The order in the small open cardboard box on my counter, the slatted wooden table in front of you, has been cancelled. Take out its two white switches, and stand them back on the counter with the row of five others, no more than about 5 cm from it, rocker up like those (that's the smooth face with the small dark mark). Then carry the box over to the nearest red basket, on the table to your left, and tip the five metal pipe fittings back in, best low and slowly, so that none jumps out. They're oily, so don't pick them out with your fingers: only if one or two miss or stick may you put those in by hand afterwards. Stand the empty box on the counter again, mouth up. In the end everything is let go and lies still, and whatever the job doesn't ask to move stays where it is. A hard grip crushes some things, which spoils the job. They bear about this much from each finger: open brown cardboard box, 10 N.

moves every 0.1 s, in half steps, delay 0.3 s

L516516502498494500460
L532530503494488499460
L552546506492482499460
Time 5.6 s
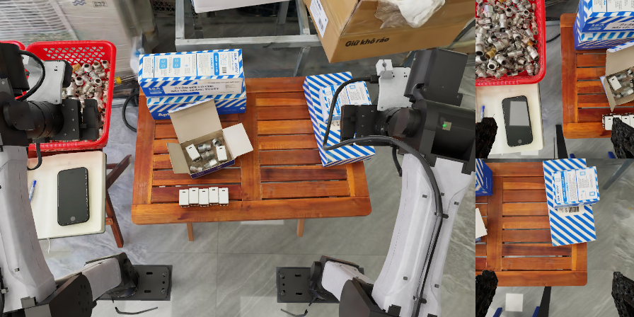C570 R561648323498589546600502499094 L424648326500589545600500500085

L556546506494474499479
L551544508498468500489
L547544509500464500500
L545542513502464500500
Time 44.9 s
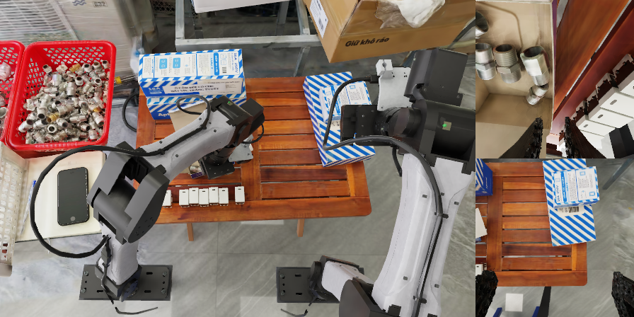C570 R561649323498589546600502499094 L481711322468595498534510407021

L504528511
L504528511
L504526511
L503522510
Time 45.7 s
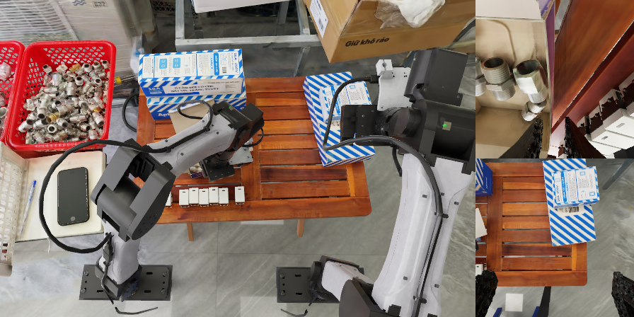C570 R561649323498589546600502499094 L482715323469595499534510407021

L501514508
L501512506
L503508505
L504502503
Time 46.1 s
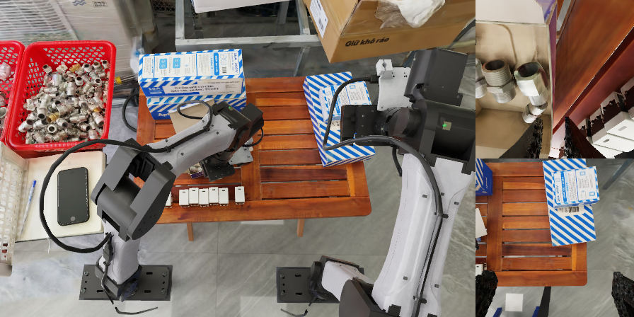C570 R561649323498589546600502499094 L482716323469595499535510407021

hold
hold
hold
L500500498500502500485
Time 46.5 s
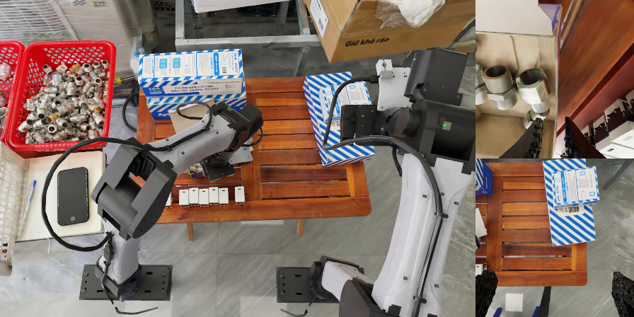C570 R561649323498589546600502499094 L482717324470595500535511407021

L500500498500502500485
L500500498500500500495
L500498500
hold
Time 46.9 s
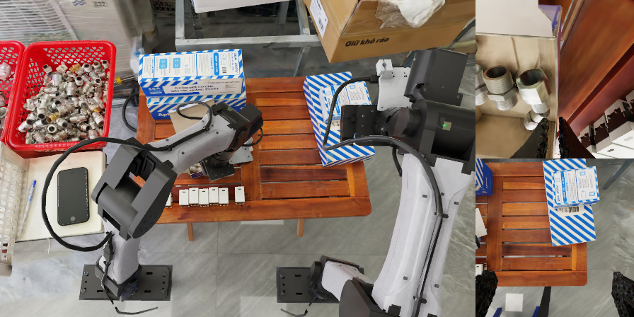C570 R561649323498589546600502499094 L482717324470595500534510407003

hold
L499486496
L499474492
L498448484
L500424476
L496400469
L502382470
L507396479505498495500
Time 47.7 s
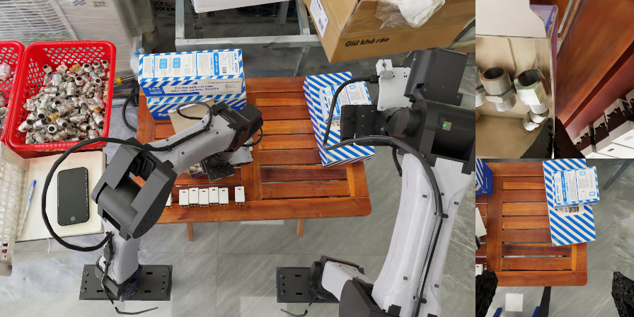C570 R561649323498589546600502499094 L481716322468595498534509406003

L505424482505498497500
L500450484
L502460486
L505460491
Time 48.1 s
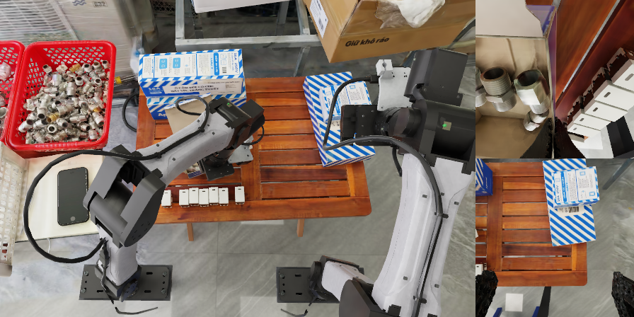C570 R561649323498589546600502499094 L481707321469595499534510406003

L505462491
L507464495505500495500
L505472497503500494500
L502484498
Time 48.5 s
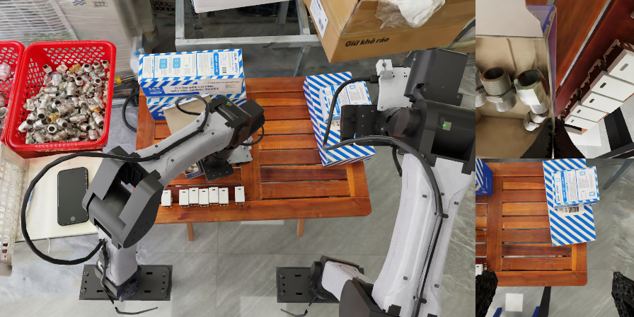C570 R561649323498589546600502499094 L481705320468595498534510407003

L502496500
hold
L502504502
L502504502
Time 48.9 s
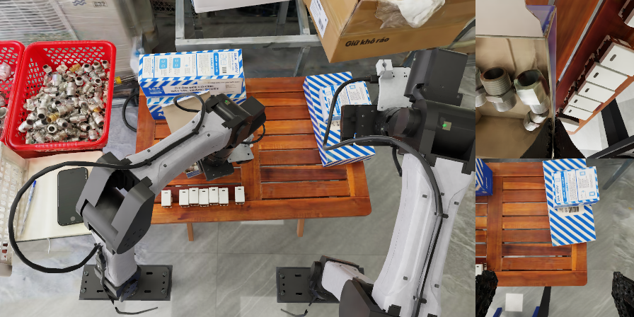C570 R561649323498589546600502499094 L481701319470595500534511407003

L502504502
L502504502
L502504502
L500504502
L500504502
L502504502
L502504502
L500504502
L502504502
L502504502
L500504502
L500504502
L498482500503492494500
L496460497505486491500
L490434499509472483500
L482410497513462478500
L468402497513452478500
L458406496513448480500
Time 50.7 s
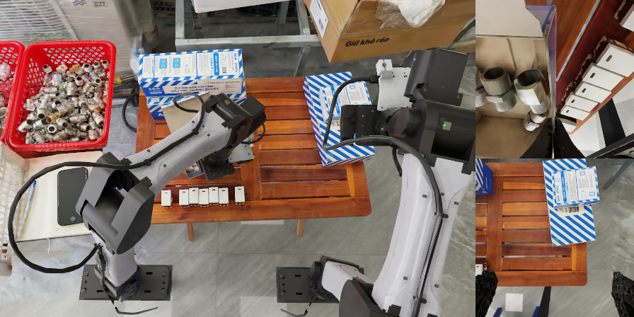C570 R561649323498589546600502499094 L482698319474597500540510409003

L454422495511446481500
L450434497511446483500
L447440500513444484500
L445440506516444484500
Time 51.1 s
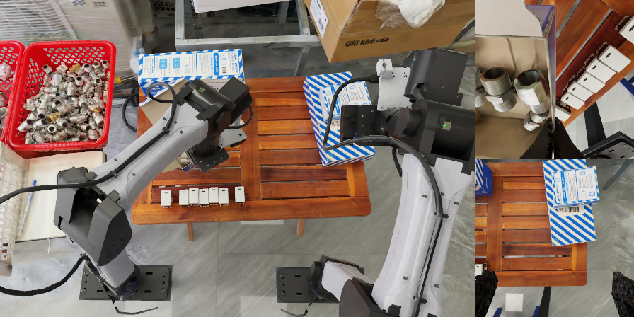C570 R561649323499589546600502499094 L478687321484599502559512420003

L440442509518446485500
L437446513520446485500
L431450516522446485500
L426456520522446485500
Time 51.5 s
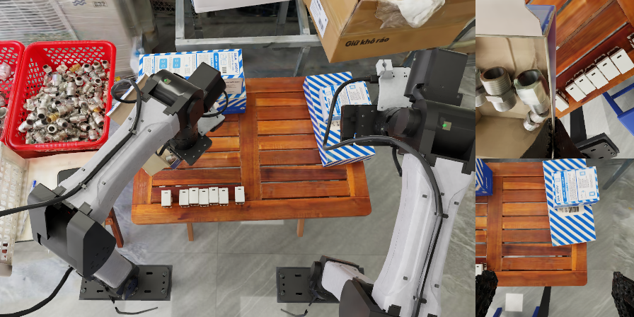C570 R561649323499589546600502499094 L468679323490599506581511442003

L422464525524448487500
L419470531524450489500
L442482524519466493500
L445484532521468493500
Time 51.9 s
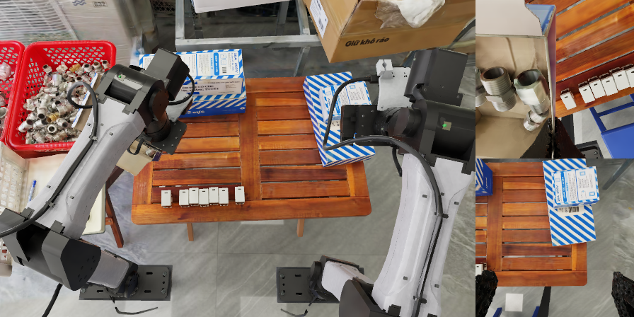C570 R561649323499589546600502499094 L457673326493599512593511464003

L440484540525468494500
L441482542527470494500
L434480549531468496500
L435478557533470497500
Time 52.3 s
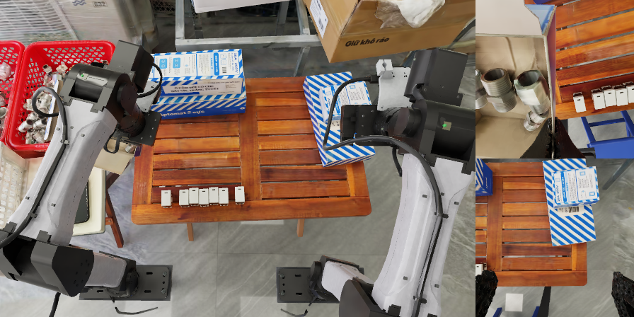C570 R561649323499589546600502499094 L445670329492598516598510485003

L430480563533470499500
L427480570534472501500
L430478579536474501500
L429478587536474503500
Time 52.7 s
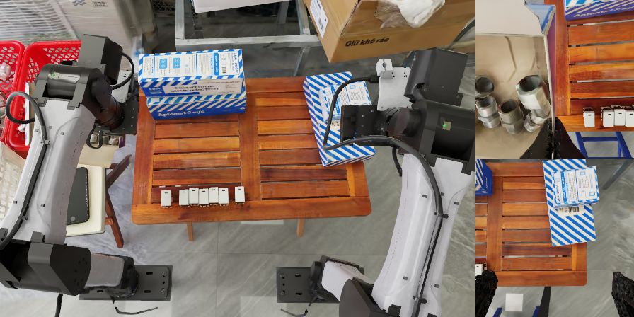C570 R561649323499589546600502499094 L436669334491597522600509499003

L445482575532480505500
L445482585532482505500
L442476595535482507500
L428472605539478508500
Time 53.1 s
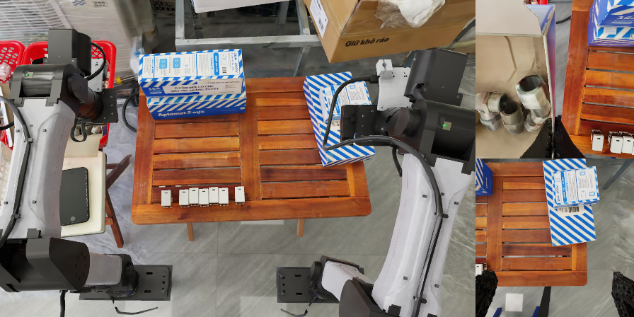C570 R561649323499589546600502499094 L426669341488594531599508513003

L440470592535482507500
L439466596537482509500
L439462602541482512500
L429460613545480513500
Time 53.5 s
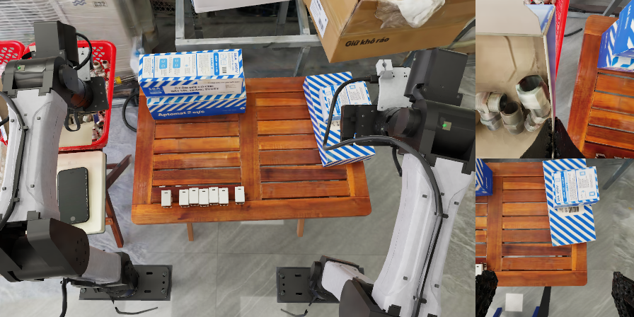C570 R561649323499589546600502499094 L419669350485592536598507521003

L437464596539484512500
L437460600542484514500
L436456606546484515500
L430452619550482517500
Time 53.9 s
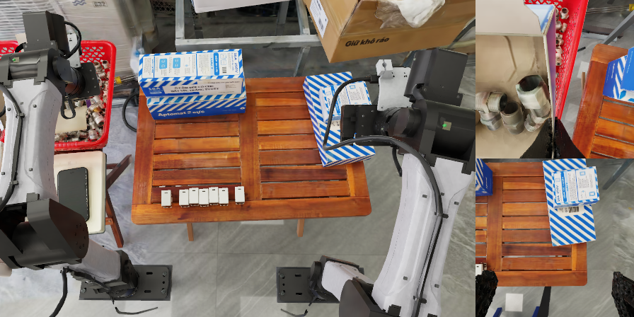C570 R561649323499589546600502499094 L414669358482589543596507527003

L436452604544484517500
L438448606550484517500
L437444610558484519500
L438442606558484519500
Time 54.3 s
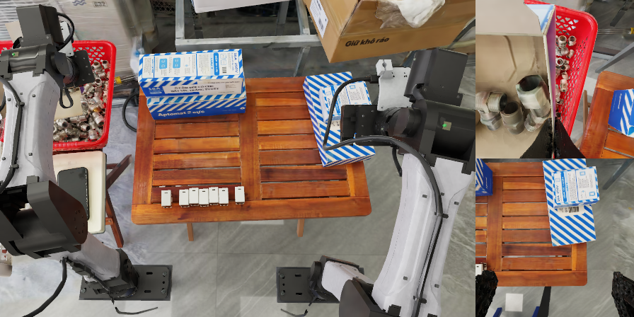C570 R561649323499589546600502499094 L408670369478583550595506531003

L441450602562486521500
L446462593562486521500
L457466573552488520500
L462458567556490520500
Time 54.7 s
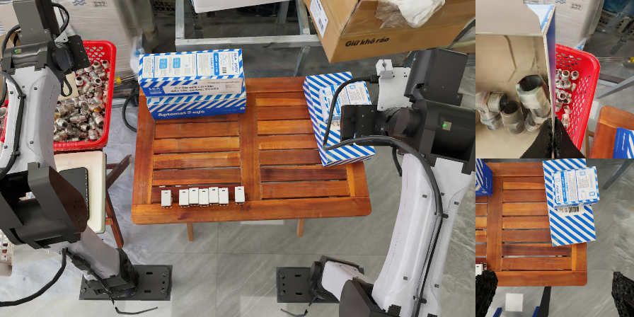C570 R561649323499589546600502499094 L403668380471571564593505536003

L464446564562490521500
L468446556567492524500
L472438551571492525500
L476426543573492525500
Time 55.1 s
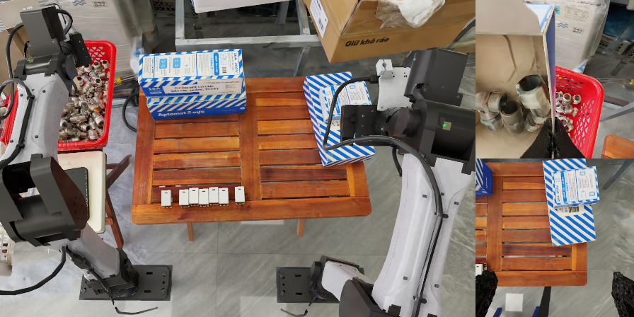C570 R561649323499589546600502499094 L401672386468562571592504538003

L478412537575494527500
L481406532575494527500
L482406524571494527500
L485410518567494524500
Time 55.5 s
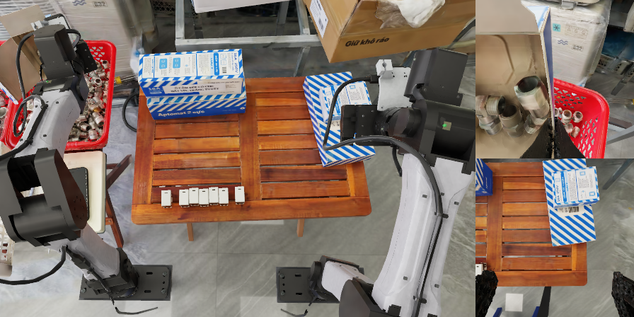C570 R561649323499589546600502499094 L400677388464548580592502540003

L486416512563494523500
L489422506559494523500
L490424503559494523500
L490424499558494521500
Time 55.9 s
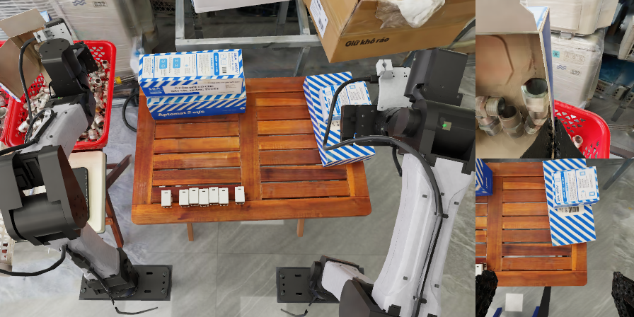C570 R561649323499589546600502499094 L399675390461528588591500540003

L493422495560494521500
L495422491558494521500
L496422487558494521500
L498422484558494521500
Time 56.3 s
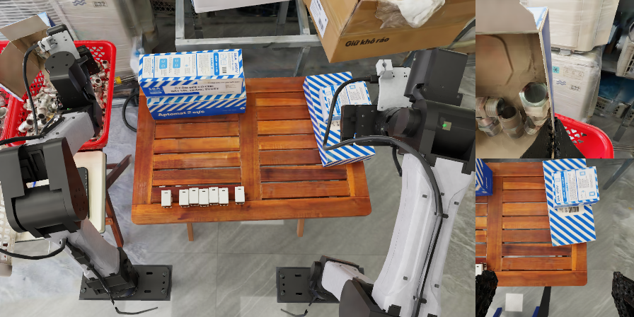C570 R561649323499589546600502499094 L399675391460516590591499541003

L501422480558496521500
L502428476556496520500
L504432472554496518500
L504432470554496518500
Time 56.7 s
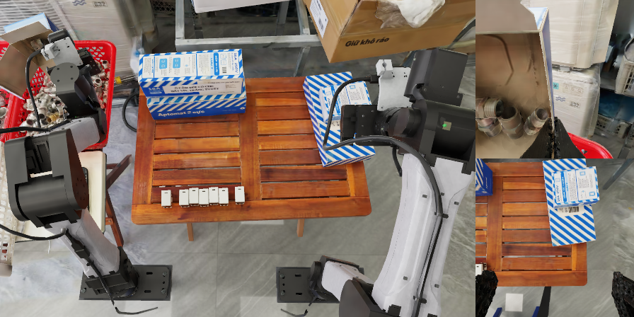C570 R561649323499589546600502499094 L398673391459498591591497541003

L505432468554496518500
L504438470544496517500
L504448472534496513500
L506452475527496510500
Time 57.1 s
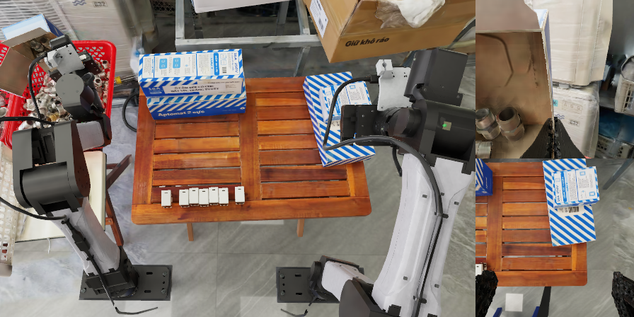C570 R561649323499589546600502499094 L398671390459483590591495541003

L505460477523496509500
L505468479519498507500
L505472481517498507500
L505478482515498506500
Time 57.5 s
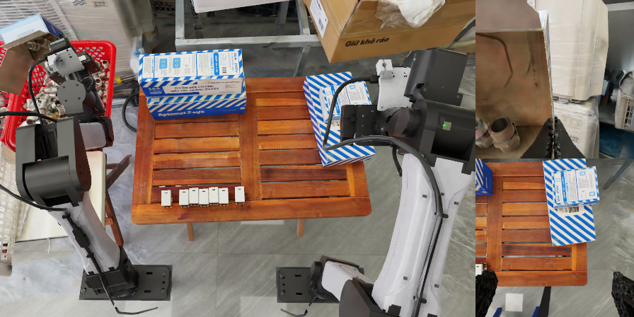C570 R561649323499589546600502499094 L398668390459476588591495541003

L502486486512498504500
L501494490508498501500
L503498494
L503498496
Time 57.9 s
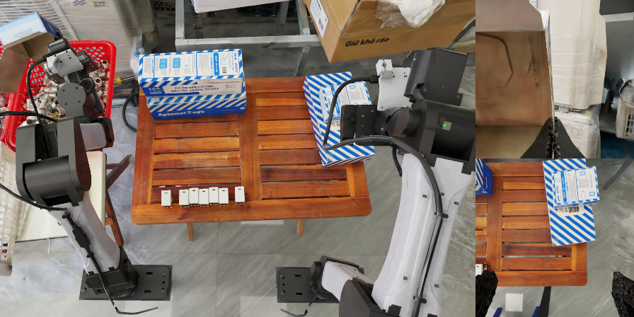C570 R561649323499589546600502499094 L399665388459470586591495541003

hold
hold
L500504502
L500504502
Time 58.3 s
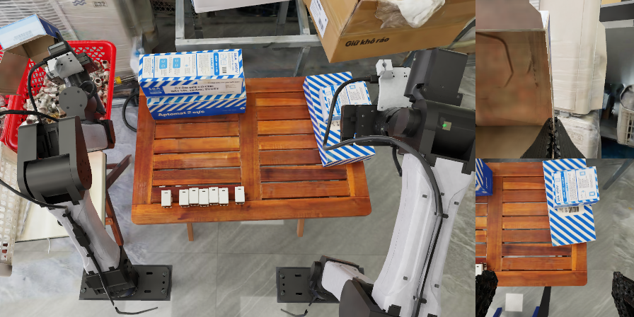C570 R561649323499589546600502499094 L399664387459467585591494541003

L500504502
L500504502
L500504502
L500504502
L500504502
L500504502
L500504502
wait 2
L500504502
L500498502490500497500
L498496500481500495500
L499486494471500490500
L498460484469500489500
L500442476471500488500
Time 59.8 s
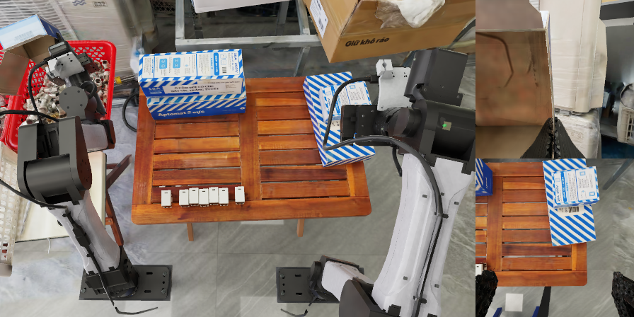C570 R561649323499589546600502499094 L399667388459473587591495542003

L500450472470500485500
L501476468462500484500
L501492464458500482500
L504494456458500484500
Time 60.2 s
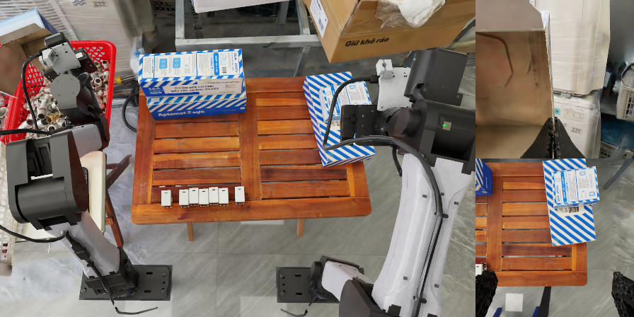C570 R561649323499589546600502499094 L399661385458488590591498542003

L507486451460500484500
L512480445464502485500
L517470440466504485500
L524464433468506485500
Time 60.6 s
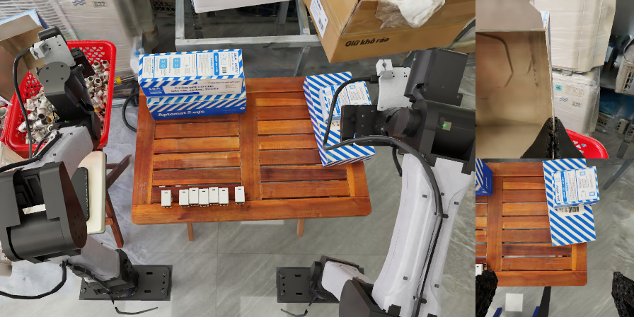C570 R561649323499589546600502499094 L401664380459513590591501542003

L531462428468508485500
L542466421466514485500
L553472417464518485500
L547476438476516486500
